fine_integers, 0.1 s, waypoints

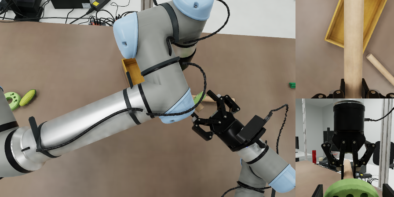R 458 -196 304, 72 70 1, 70 -72 1, 88. L 538 -115 278, 0 0 -100, 70 -71 0, 27. Camera 227 -29 834, 39 -2 -92, 4 -100 4
45774,-19554,30413,-17628,-7245,-17797,8759,53759,-11501,27777,-29047,-11870,-39,2661

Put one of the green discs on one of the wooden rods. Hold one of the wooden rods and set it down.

42924,-22097,33778,-17719,-7206,-17698,8760,53708,-11508,27798,-29062,-11818,-43,811
